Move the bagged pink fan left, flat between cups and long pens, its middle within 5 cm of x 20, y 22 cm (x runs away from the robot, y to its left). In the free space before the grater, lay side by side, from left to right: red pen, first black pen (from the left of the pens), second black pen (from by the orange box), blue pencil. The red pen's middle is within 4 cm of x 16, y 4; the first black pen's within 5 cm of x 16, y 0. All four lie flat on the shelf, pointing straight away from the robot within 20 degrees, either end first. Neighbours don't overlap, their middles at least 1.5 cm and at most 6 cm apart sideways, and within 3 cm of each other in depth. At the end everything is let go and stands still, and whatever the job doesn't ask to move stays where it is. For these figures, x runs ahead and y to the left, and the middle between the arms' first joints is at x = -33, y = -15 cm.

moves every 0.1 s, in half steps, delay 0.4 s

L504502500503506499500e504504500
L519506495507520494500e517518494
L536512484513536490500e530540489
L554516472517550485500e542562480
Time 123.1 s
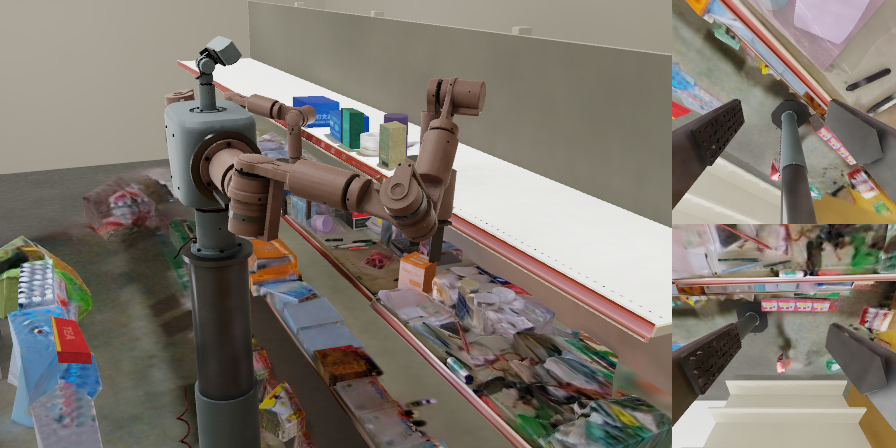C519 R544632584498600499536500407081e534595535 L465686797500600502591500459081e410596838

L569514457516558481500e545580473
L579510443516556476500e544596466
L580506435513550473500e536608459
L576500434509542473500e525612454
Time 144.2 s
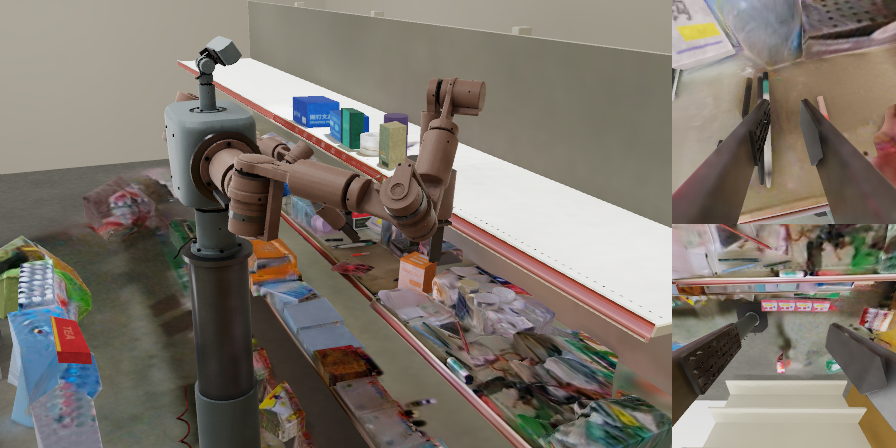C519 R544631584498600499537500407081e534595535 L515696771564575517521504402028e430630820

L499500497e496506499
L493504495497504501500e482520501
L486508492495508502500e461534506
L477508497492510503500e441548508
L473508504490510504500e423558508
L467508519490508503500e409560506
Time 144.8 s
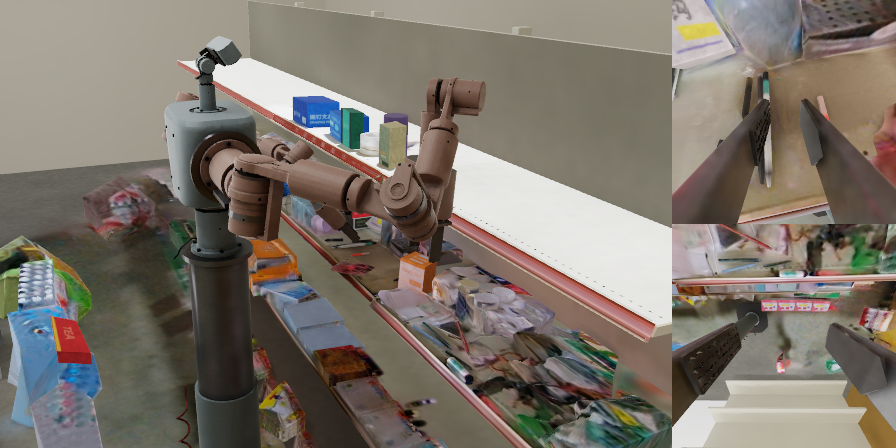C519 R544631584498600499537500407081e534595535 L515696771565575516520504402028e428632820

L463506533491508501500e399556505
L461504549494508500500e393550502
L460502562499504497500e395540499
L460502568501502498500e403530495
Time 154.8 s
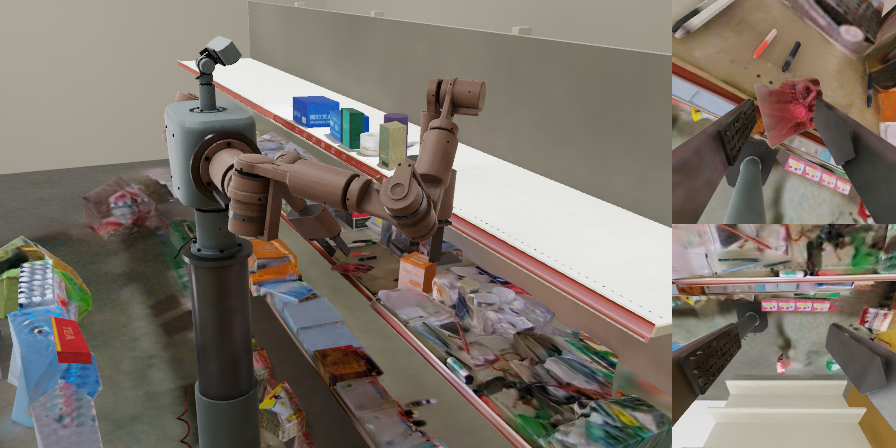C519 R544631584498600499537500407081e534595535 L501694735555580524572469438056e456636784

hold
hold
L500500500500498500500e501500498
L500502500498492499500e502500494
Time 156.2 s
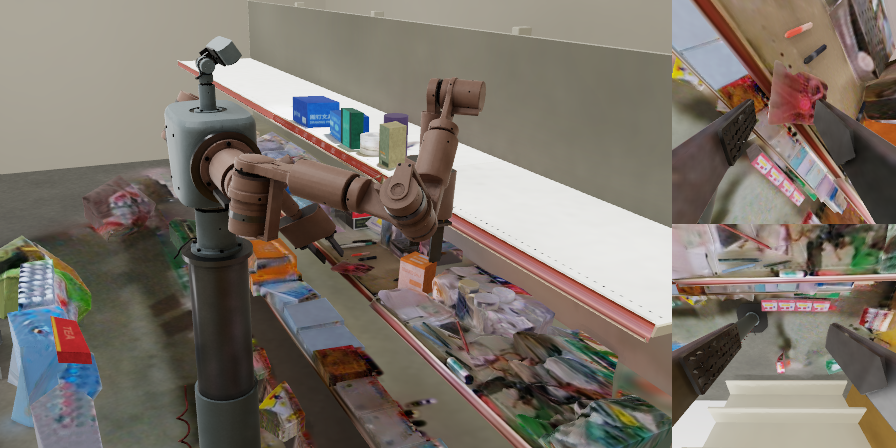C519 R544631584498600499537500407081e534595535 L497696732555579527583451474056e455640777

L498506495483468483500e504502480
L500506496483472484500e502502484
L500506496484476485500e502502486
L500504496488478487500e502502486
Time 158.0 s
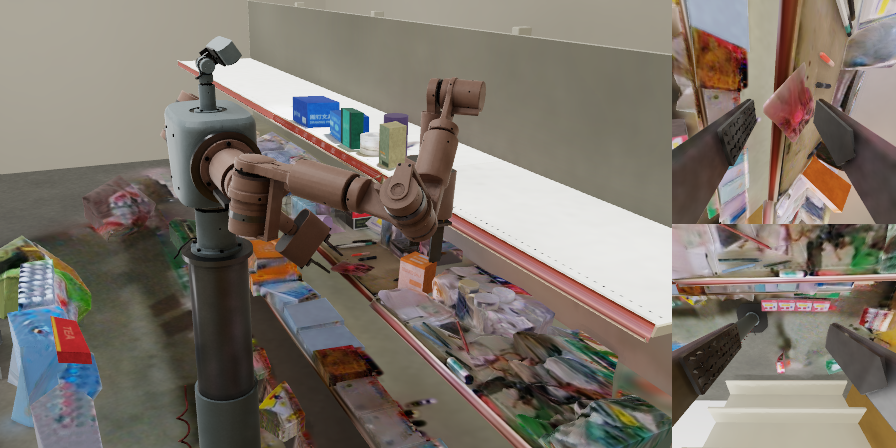C519 R544631584498600499537500407081e534595535 L498700731564567538557426535056e457642768

L515512510e516470502
L515512510e522460498
L518510509
L510504506500502500495
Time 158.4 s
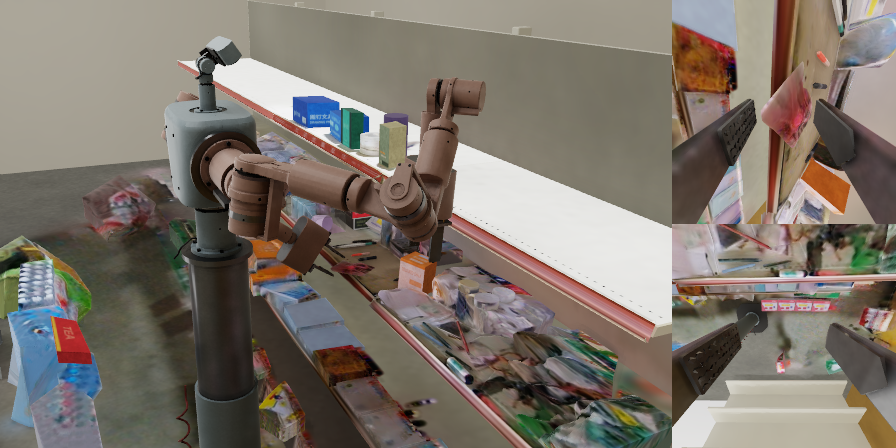C519 R544631584498600499537500407081e534595535 L500703732567562541553421532056e459639764

L503500503500500500495e516468493
L498492499500500500491e519462484
L498482495502502501491
L497480497500500500491
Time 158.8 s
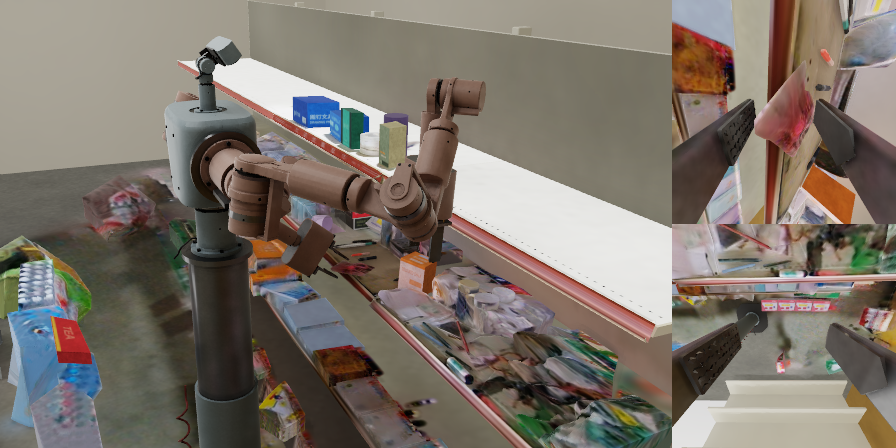C519 R544631584498600499537500407081e534595535 L503705734567562541553421532055e462634764

L496480499500500500491
L498480499500500500491e512472492
L500480500500500500491e513470490
L503486499501502498491
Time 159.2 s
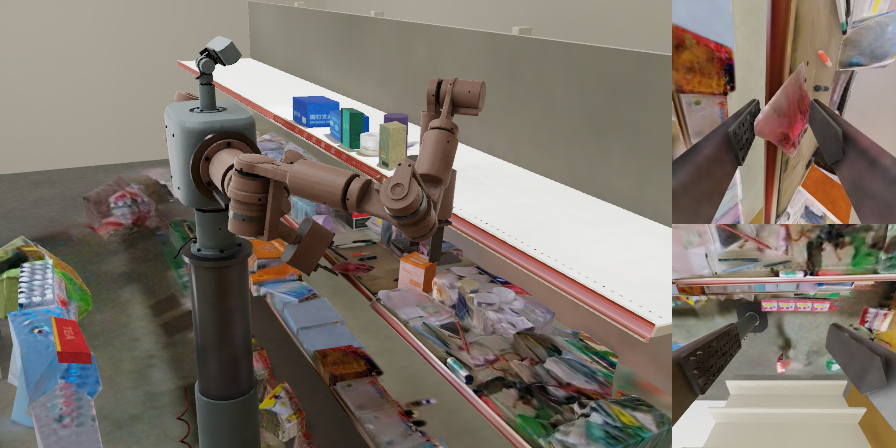C519 R544631584498600499537500407081e534595535 L502704734567562541553422532045e464629763

L503494499501500498491
L502490501500500500491
L506480502500500500491
L507476505500500500491
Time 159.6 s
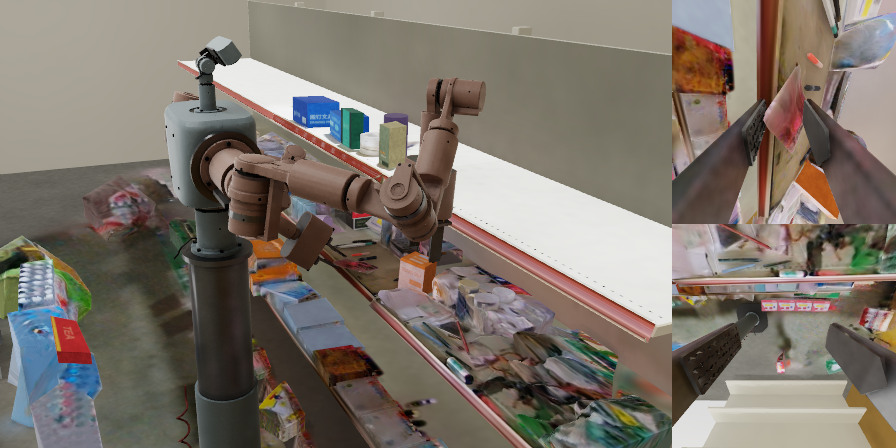C519 R544631584498600499537500407081e534595535 L502700734567562541553422532033e466625762

L507476505500500500491
L508478507500494500491
L509478510500486500493
L510480513500482500494
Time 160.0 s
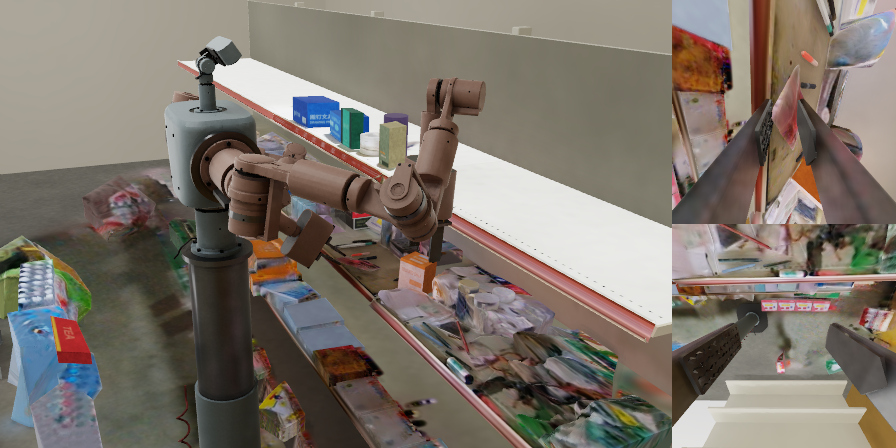C519 R544631584498600499537500407081e534595535 L502697734567562541553421532020e467623762

L509480510500484500495
L509480510500484500495
L509480510500484500495
L509480510500484500500
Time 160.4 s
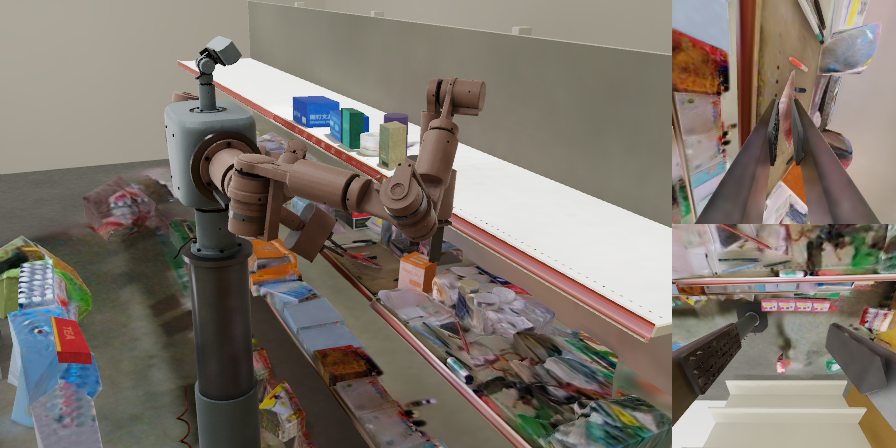C519 R544631584498600499537500407081e534595535 L504693736564562545551421535009e467621762

L509480510500482500500e497510492
L505488504500490500500e497512497
L500498500500496500505
hold
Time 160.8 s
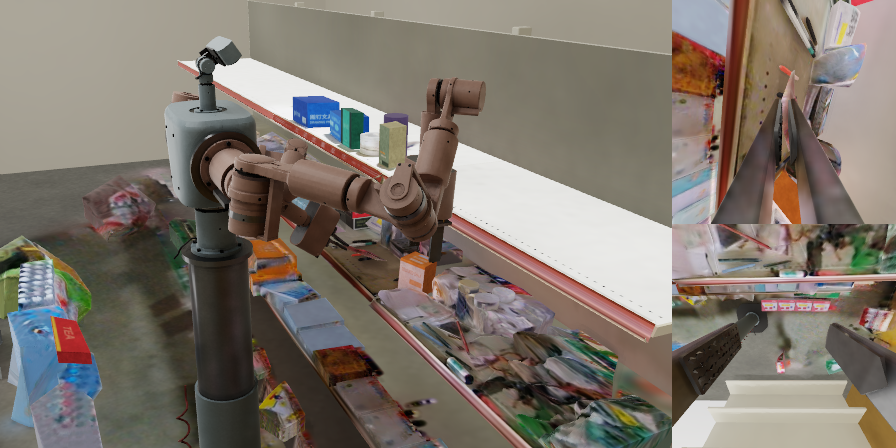C519 R544631584498600499537500407081e534595535 L506689738559562552547421541004e468620761

hold
hold
hold
L493502560503480497500e496508526
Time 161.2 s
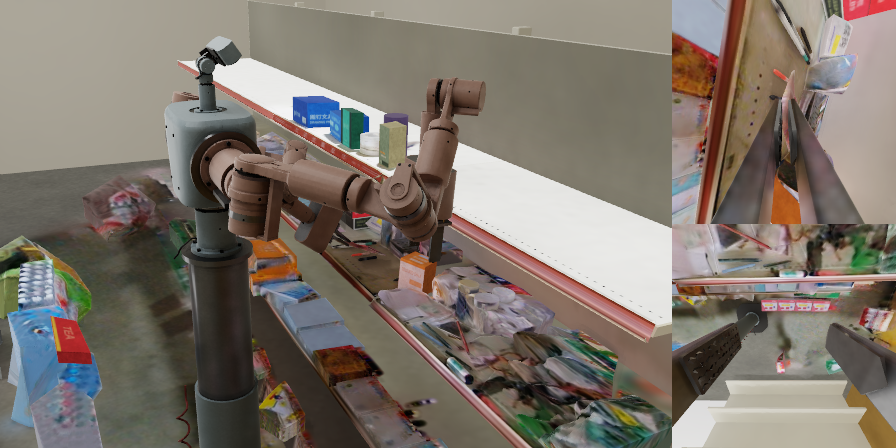C519 R544631584498600499537500407081e534595535 L507687739555562556544421544004e468620760

L467504689512438492500e482524581
L428502779520408489500e468534623
L418498735520422493500e466530607
L453498611512462498500e480514550
L488502525503490499500
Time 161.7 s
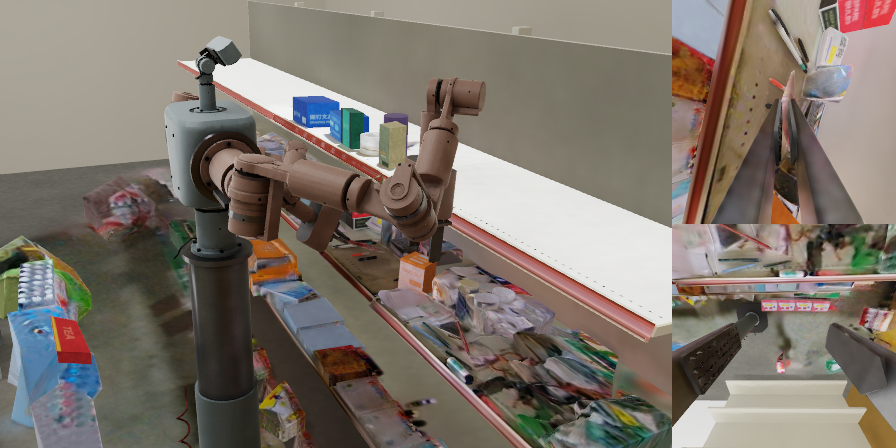C519 R544631584498600499537500407081e534595535 L505687749549560564537420547004e467622763

hold
hold
hold
hold
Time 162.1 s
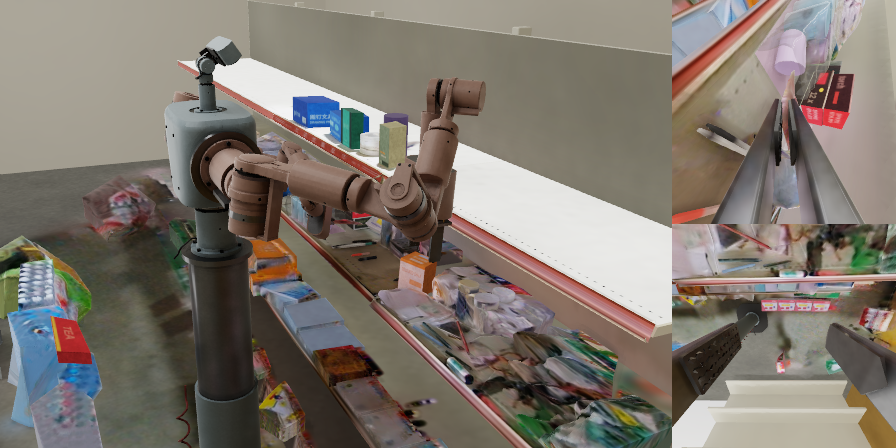C519 R544631584498600499537500407081e534595535 L494686785520549584512413548004e462626780

L502508505495500502500
L504516510490500504500
L504520512488500504500
L504520512488500502500
L506520513488500502500
L505520515488500504500
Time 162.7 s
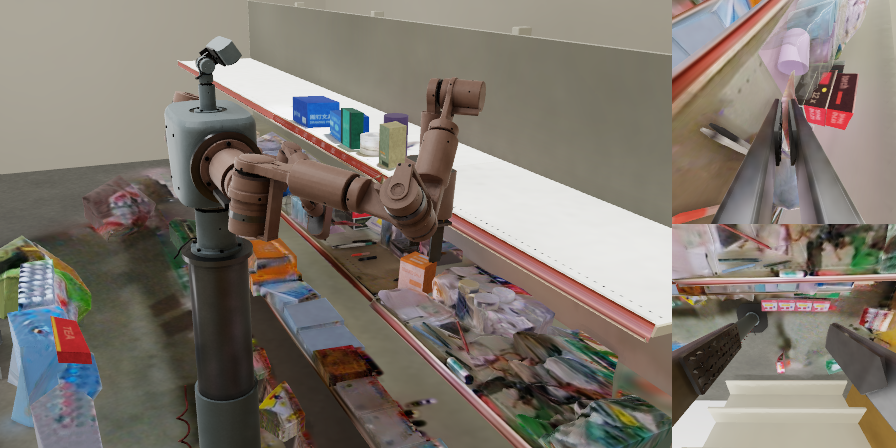C519 R544631584498600499537500407081e534595535 L494688786520552583513415550004e461626781

L503522510492500503514
L500524504497500501509
L500524500500500500509
L499526502500500500506
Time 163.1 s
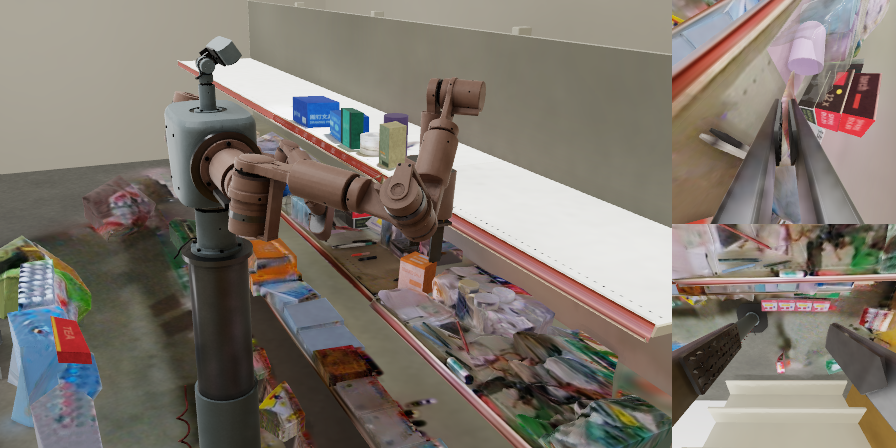C519 R544631584498600499537500407081e534595535 L495692788519559578515420557004e459626786

L500524500500500500511
L498522499500500500508
L496512488
L494504478
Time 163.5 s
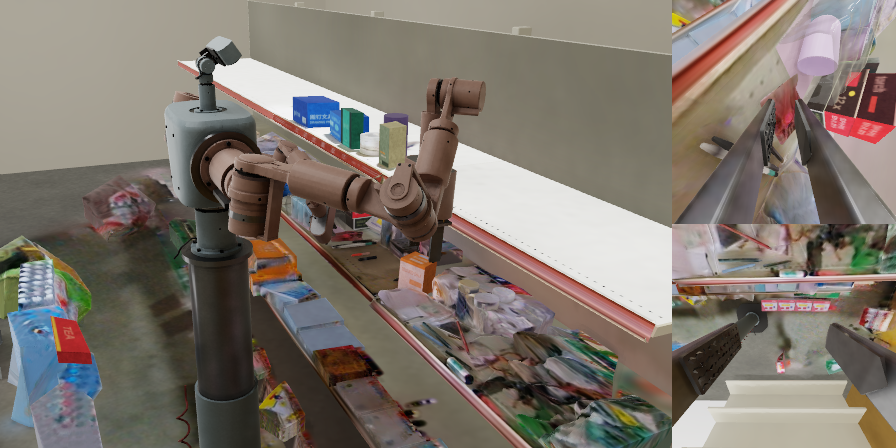C519 R544631584498600499537500407081e534595535 L495697789518562577516421560019e458627788

L495500481
L496496483
L497492481
L496494483
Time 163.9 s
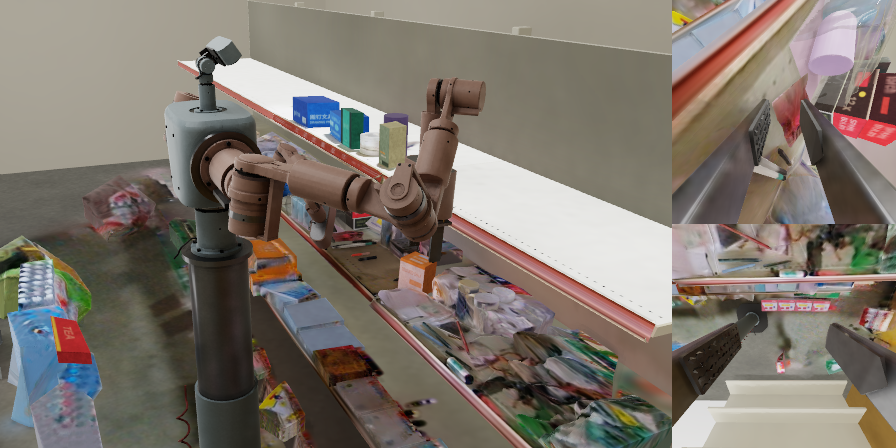C519 R544631584498600499537500407081e534595535 L495700787519562577516421560028e458629786

L496486488
L497476490
L499484493
L500482494500500500507
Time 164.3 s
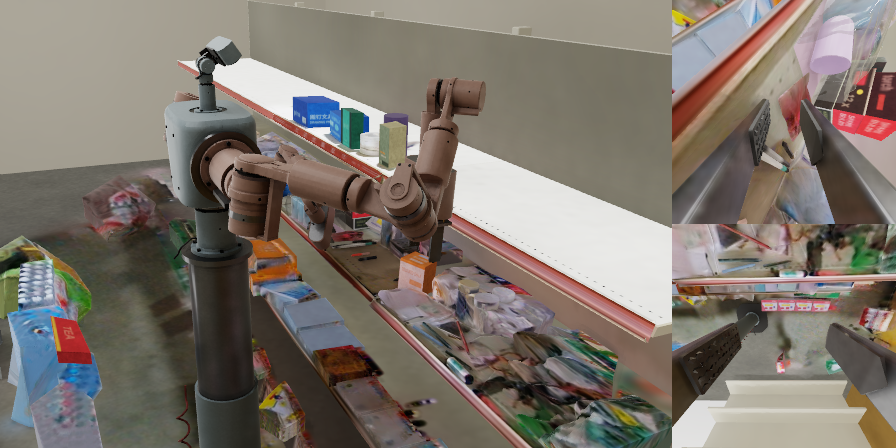C519 R544631584498600499537500407081e534595535 L494699784519561577515421559028e459630784

L499476493500500500507
L500484496
L500484496
L498476495
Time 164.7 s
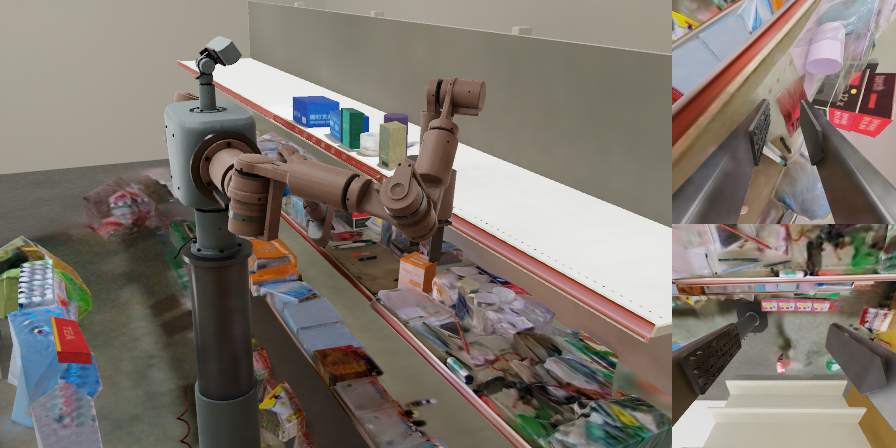C519 R544631584498600499537500407081e534595535 L494696782518561577516421559030e460629783

L500482496
L501494498
hold
hold
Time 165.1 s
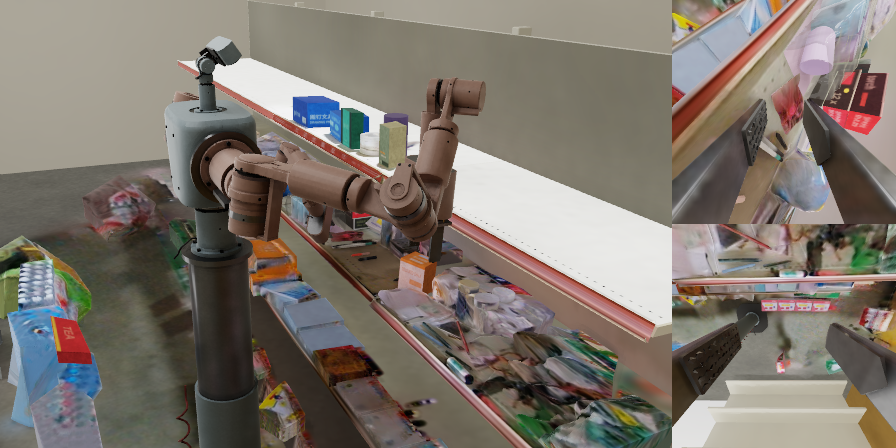C519 R544631584498600499537500407081e534595535 L493692781518561577516421559034e460627782

hold
L496502505494502504500e493502519
L486504514480512513500e473504562
L477498525467522519500e446504608
L475480535462526513500e425504627
L478466539469526503500e419502616
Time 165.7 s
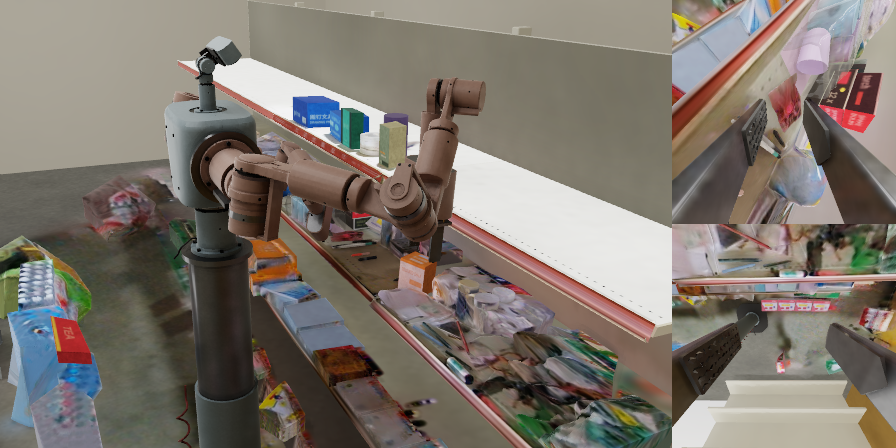C519 R544631584498600499537500407081e534595535 L493690781519562576516422560034e460626784

L485468531479518498500e438500579
L493484517492506499500e471500534
L498496506
hold
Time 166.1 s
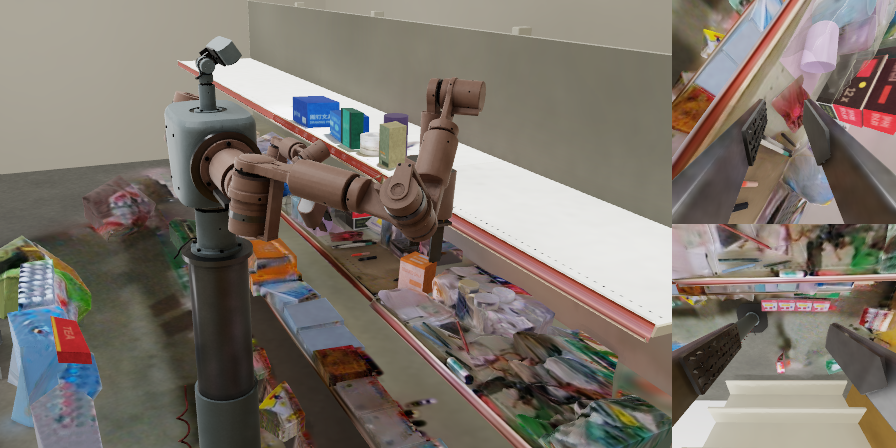C519 R544631584498600499537500407081e534595535 L490688785523579557535438570034e451627801

hold
hold
R493502501497500497500e499492497
R475508503492502488500e495478491
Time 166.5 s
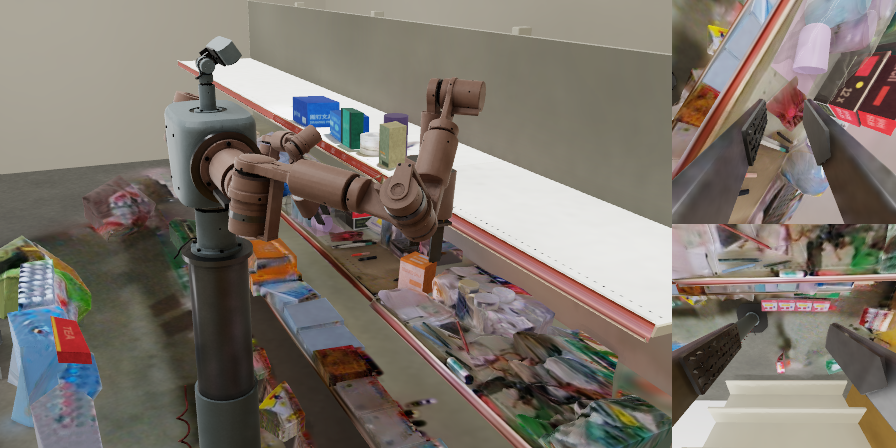C519 R544631584498600499537500407081e534595535 L488685788526582551539443572034e444627810

R459512501487504484500e490466487
R461512495489502489500e491470490
R482506497496498494500e496486494
hold
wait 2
